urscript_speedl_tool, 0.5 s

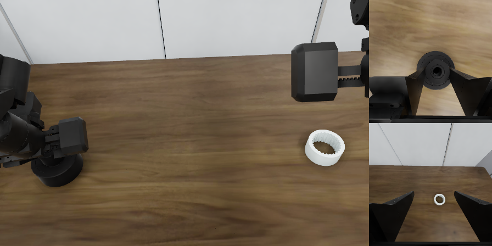R 197 274 300, 0 67 74, 100 0 0, 86. L -301 470 329, -9 91 40, 98 1 19, 43. Camera 534, -5 77 63, 100 7 0

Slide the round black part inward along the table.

speedl(in_tool([0.000, 0.000, 0.000, 0.00, 0.00, 0.00]), a=5) # right
rq_move(0) # right
speedl(in_tool([-0.017, 0.031, -0.007, 0.05, 0.00, -0.10]), a=5) # left
rq_move(140) # left
